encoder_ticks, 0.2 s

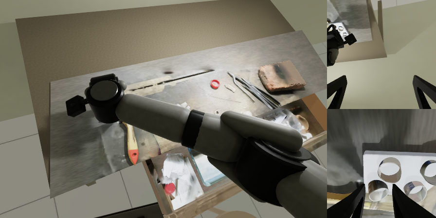R joints -48 0 -67 -66 -35 51 -77, 499 12 24, 1 -14 -99, 100 9 0, 34. L joints 50 82 115 -138 23 -66 -91, 282 244 336, 58 2 -82, 1 100 3, 89. Camera 248 45 579, 38 -29 -88, -22 -95 22
1499,2050,1287,1302,1653,2628,1173,34,2622,2981,3357,476,2306,1293,1007,89

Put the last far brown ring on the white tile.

1498,2047,1287,1302,1652,2632,1170,39,2623,2978,3359,469,2303,1297,1011,89
